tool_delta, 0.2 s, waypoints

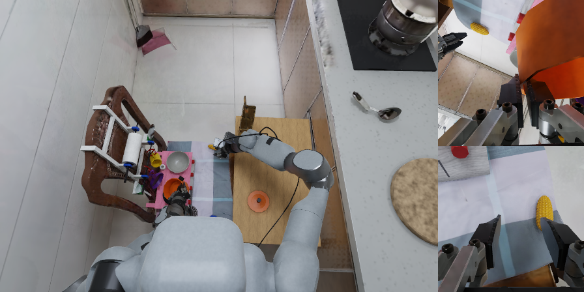R -8 1304 554, -46 86 23, 27 -11 96, 43. L -150 1187 346, 3 64 77, -88 38 -28, 5. Camera 1420, 1 91 41, 100 -1 0

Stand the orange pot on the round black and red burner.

R490517515493491499501 L505506508492500508495
